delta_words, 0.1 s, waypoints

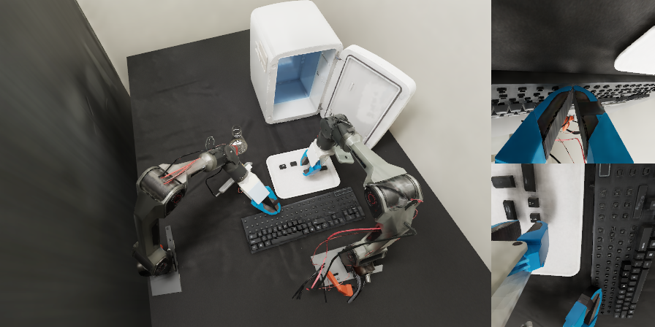R 220 909 476, -1 100 3, 22 3 -98, 28. L 95 924 310, 56 73 -38, 73 -22 65, 0. Camera 955, -1 88 48, 100 2 0

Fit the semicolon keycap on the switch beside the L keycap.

R right 7 down 11 tipnear 1 open 1 L left 4 down 22 near 1 tipleft 2
